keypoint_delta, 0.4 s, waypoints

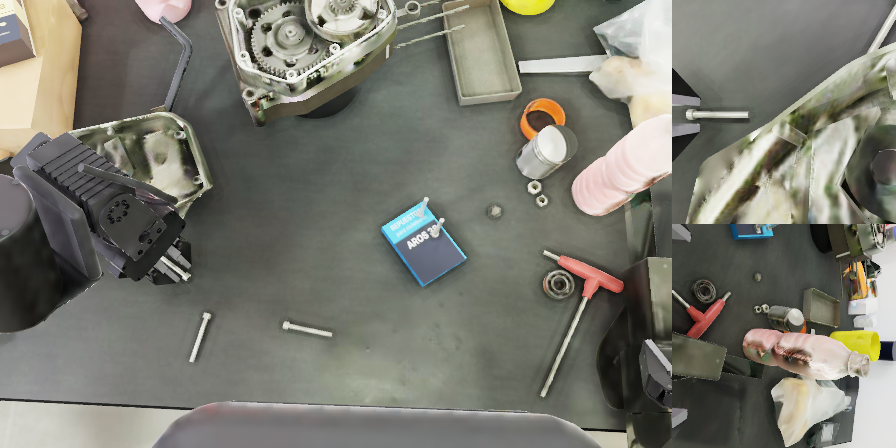R 341 635 89, -20 58 79, 97 3 23, 107. L -189 739 174, 14 98 -10, 60 0 80, 14. Camera 778, 0 96 29, 100 0 0

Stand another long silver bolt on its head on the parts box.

L494509503498500497504501504
